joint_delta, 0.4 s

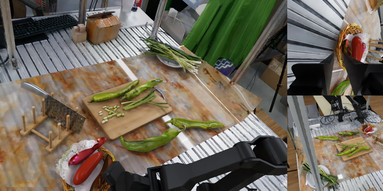R joints 63 78 32 -14 19 -56, 184 234 54, 50 27 -82, 76 31 57, 22. Camera -28 479 804, 48 -53 -69, -55 -80 23

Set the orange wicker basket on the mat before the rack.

R525401587311514525499
